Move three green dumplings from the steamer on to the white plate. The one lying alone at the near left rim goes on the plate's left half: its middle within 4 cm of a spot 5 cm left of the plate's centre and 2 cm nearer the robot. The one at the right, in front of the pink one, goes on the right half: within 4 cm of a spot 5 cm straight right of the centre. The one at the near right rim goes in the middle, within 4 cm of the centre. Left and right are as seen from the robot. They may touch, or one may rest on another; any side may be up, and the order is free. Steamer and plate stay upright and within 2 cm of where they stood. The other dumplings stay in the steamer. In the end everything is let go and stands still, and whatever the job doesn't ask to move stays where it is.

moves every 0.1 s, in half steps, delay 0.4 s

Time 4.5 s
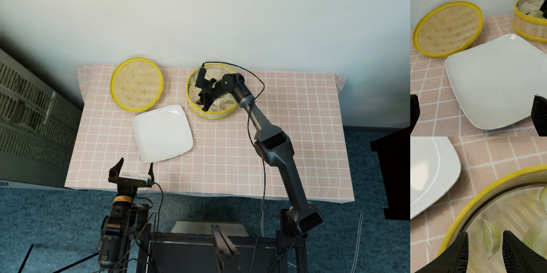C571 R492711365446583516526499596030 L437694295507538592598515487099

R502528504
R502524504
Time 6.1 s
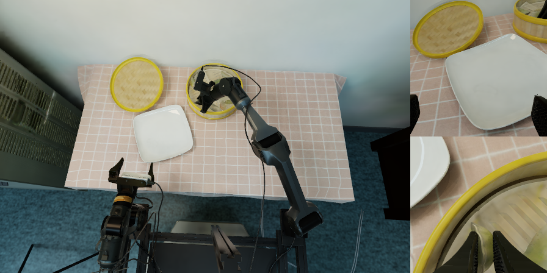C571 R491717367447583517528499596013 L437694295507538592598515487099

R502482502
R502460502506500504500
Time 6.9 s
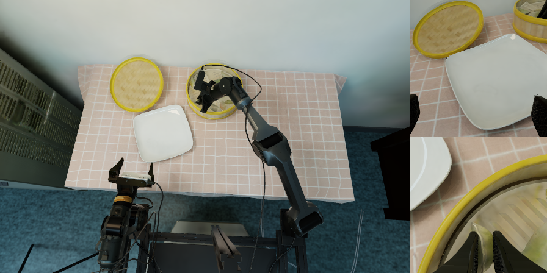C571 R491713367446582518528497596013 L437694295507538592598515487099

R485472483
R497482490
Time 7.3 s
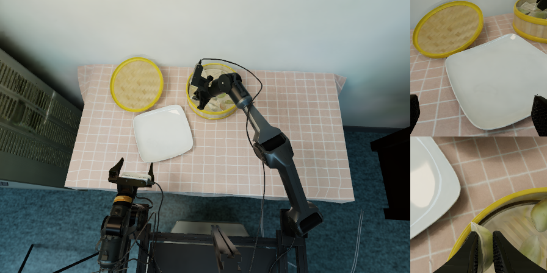C571 R487702364444580522529494596013 L437694295507538592598515487099

R502480500
R502482500
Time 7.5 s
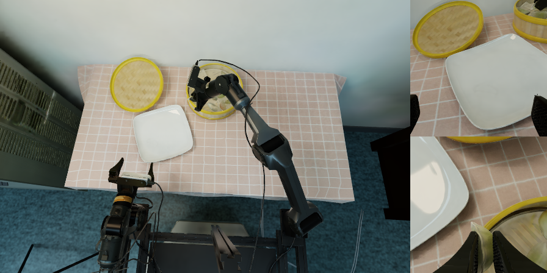C571 R486702363444580521528494596013 L437694295507538592598515487099

R502486500
R502490500
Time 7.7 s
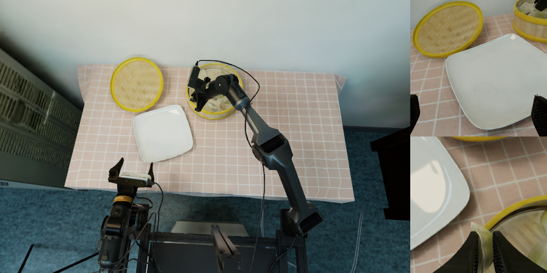C571 R486702363445581521528495596013 L437694295507538592598515487099

R500494500
hold
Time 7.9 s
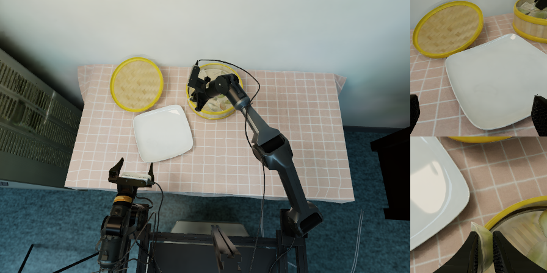C571 R486701363445581521528495596013 L437694295507538592598515487099

hold
hold
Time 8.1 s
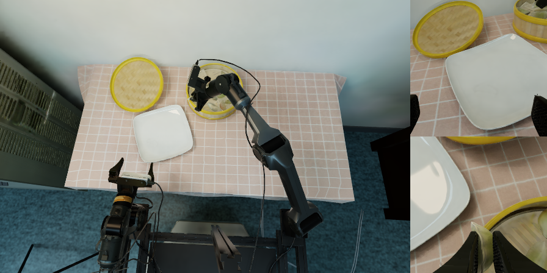C571 R486700363444580521528494596013 L437694295507538592598515487099

R487500491498498502500
R473500479498496502500
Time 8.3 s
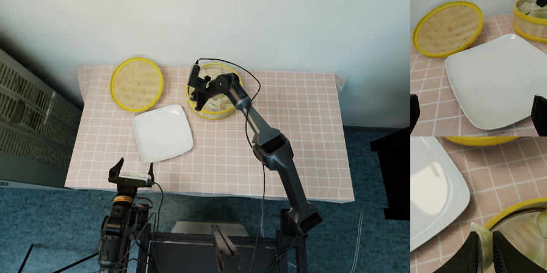C571 R486700363444580521528494596013 L437694295507538592598515487099

R444500457500492502500
R419500438500490504500
R385506416500488506500
R369512405502486508500
R364524401502486508500
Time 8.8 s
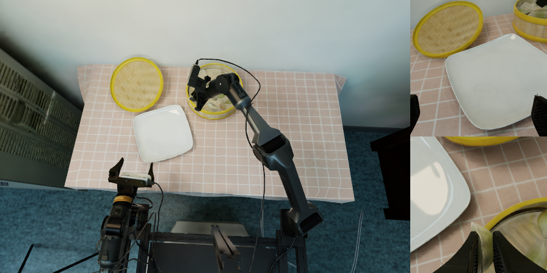C571 R484700361444580520528495596013 L437694295507538592598515487099

R366536403502486508500
R381554414500488506500
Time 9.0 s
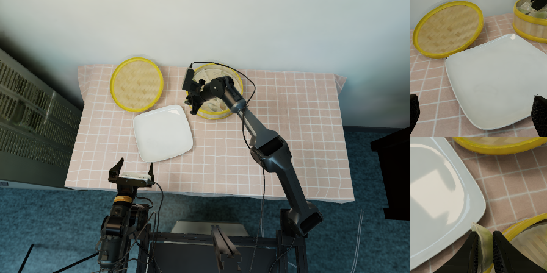C571 R476700355442580518524495597013 L437694295507538592598515487099

R394568426502490506500
R417574444502494506500
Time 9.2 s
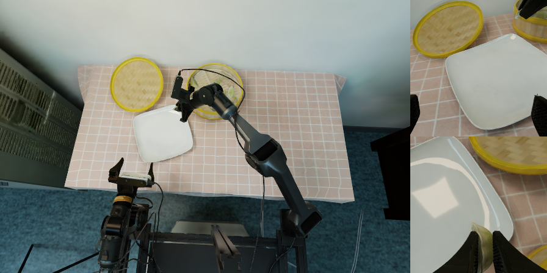C571 R468700349440579517521495598013 L437694295507538592598515487099

R432574458502496506500
R452572473
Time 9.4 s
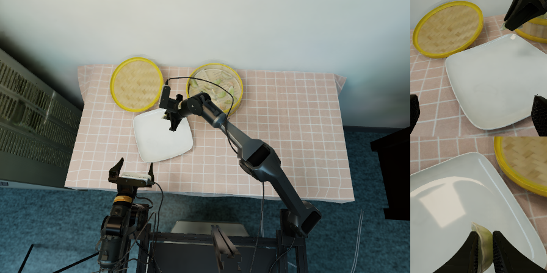C571 R457702340438577514516495599013 L437694295507538592598515487099

R467572480
R479556487
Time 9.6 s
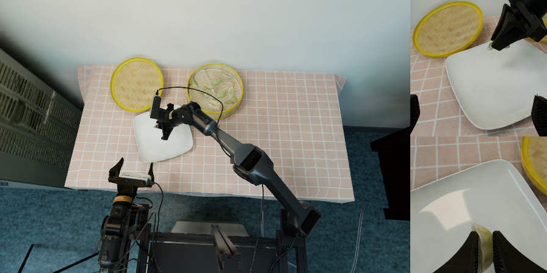C571 R449708333437577512513495599013 L437694295507538592598515487099

R485546491
R490532493500500500520
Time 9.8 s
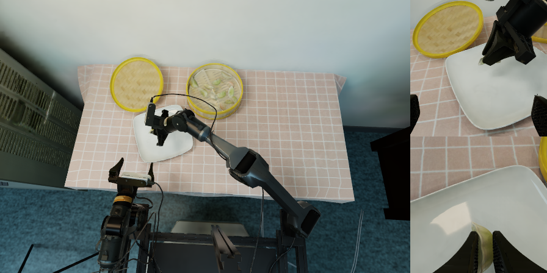C571 R443714329436576512511494599013 L437694295507538592598515487099

R490522493500498500520
R492516492500498500511
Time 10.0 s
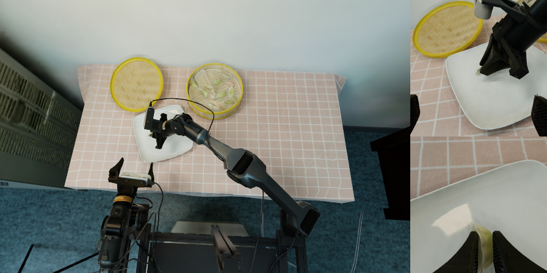C571 R442718329436576512512494599013 L437694295507538592598515487099

R492512492
R494510492
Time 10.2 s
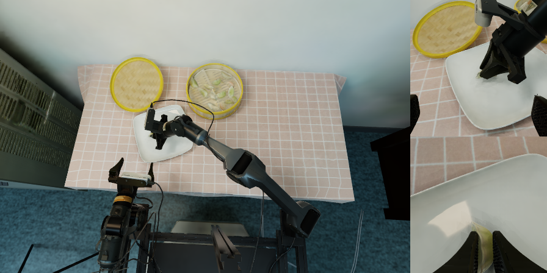C571 R442720329436576512513495599021 L437694295507538592598515487099

R494510492
R494508494
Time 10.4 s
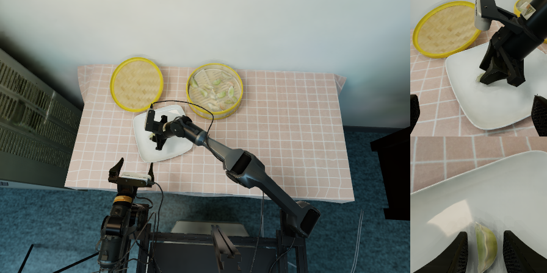C571 R442721329436576512513495599032 L437694295507538592598515487099

R496506498
R498504500
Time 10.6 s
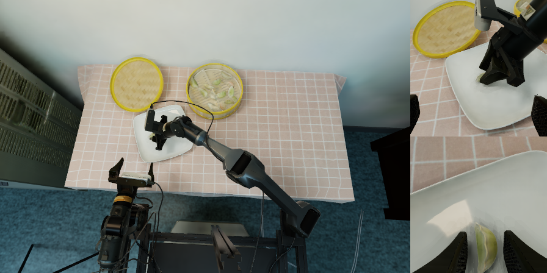C571 R441721329436576512513495599032 L437694295507538592598515487099

hold
hold
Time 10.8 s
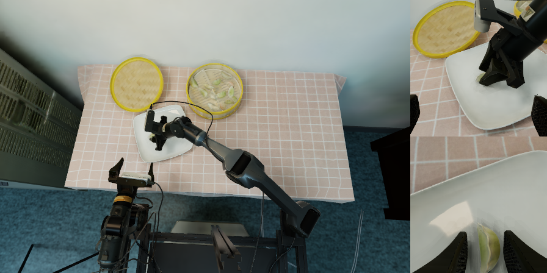C571 R441722328436576512512495599032 L437694295507538592598515487099

hold
hold
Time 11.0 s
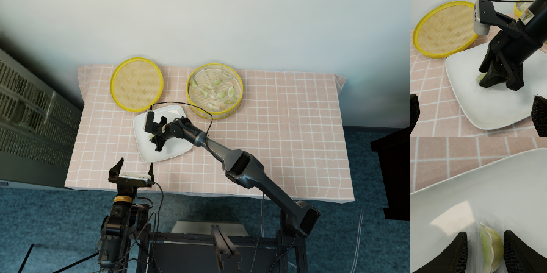C571 R441723328436576512512495599032 L437694295507538592598515487099

hold
R506486502
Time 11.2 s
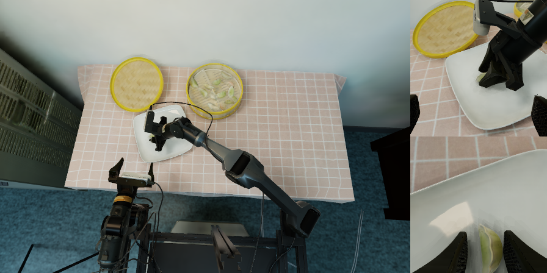C571 R441722328436576512512494599032 L437694295507538592598515487099

R510472501
R533450512498506498510
R553432523496512498510
R586426541488530497505
R613428558484546495500
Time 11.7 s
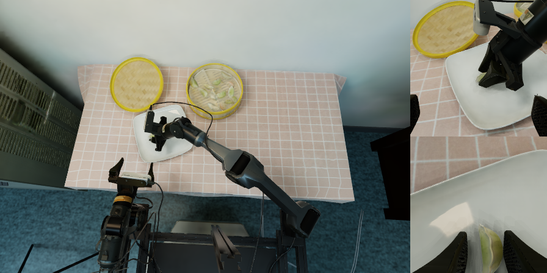C571 R441722328436576512512494599032 L437694295507538592598515487099

R632440571480558495500
R638448577482562495500
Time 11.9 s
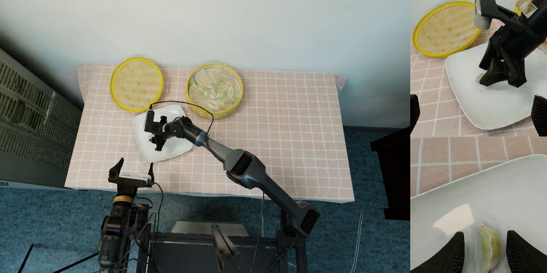C571 R443717328436576512513495599041 L437694295507538592598515487099

R643458578480562495500
R645464578480562495500
